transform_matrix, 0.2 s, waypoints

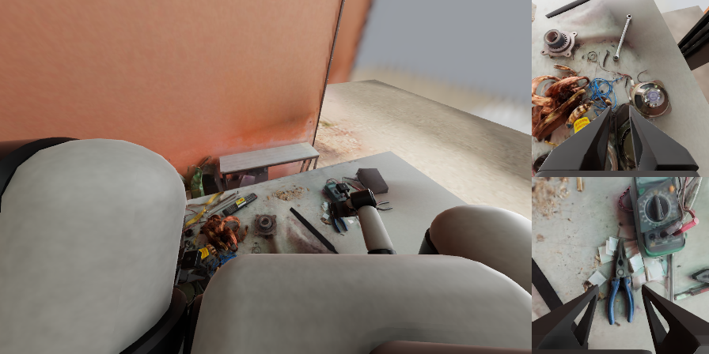R 465 -282 48, 38 6 -92, 15 -99 0, 66. L 197 261 113, 5 -64 -76, -100 -7 0, 27. Base. Camera 63 60 692, 70 0 -72, 0 -100 1
right matrix: 0.913 0.151 0.379 0.465 0.138 -0.989 0.061 -0.282 0.384 -0.003 -0.923 0.048; gripper: 0.066
left matrix: 0.055 -0.997 0.049 0.197 -0.763 -0.074 -0.643 0.261 0.645 -0.002 -0.765 0.113; gripper: 0.027
base: 0.000 0.000 0.000

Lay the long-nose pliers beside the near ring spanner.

right matrix: 0.914 0.147 0.379 0.467 0.134 -0.989 0.061 -0.283 0.384 -0.005 -0.923 0.032; gripper: 0.065
left gripper: 0.028
